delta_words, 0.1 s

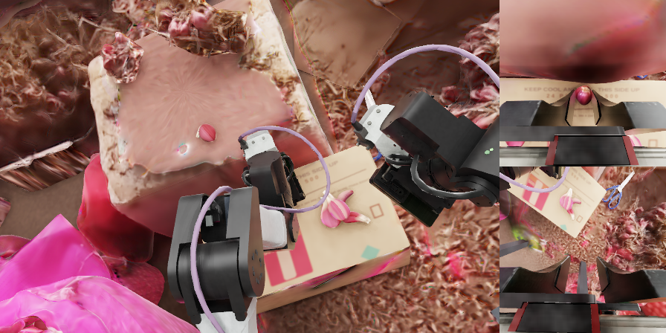R 26 733 262, -39 86 32, 63 -1 77, 57. L -239 930 376, -21 65 73, 96 0 28, 34. Camera 1114, -28 87 40, 95 31 0

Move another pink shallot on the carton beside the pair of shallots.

R right 0 open 1 L up 19 away 3 tipaway 1 close 6
